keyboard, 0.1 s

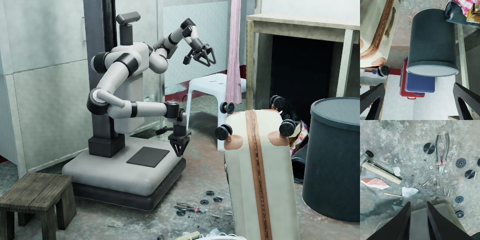R -1 754 1644, 0 100 -1, 44 1 90, 18. L 150 435 1990, 62 72 -31, 40 6 92, 80. Camera 1081, 0 34 94, 100 0 0

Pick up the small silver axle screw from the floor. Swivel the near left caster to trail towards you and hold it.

R> a1 f5 w1 L> d2 f1 s3 x1
